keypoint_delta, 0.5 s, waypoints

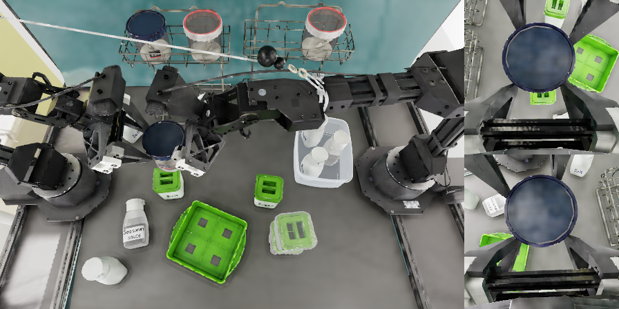R -105 450 250, -60 79 10, 18 1 98, 56. L -177 449 254, 65 76 5, 8 0 -100, 57. Camera 701, -1 89 45, 100 1 0

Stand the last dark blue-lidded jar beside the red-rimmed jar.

R553443542508505503505504495 L555445539502496506503496497
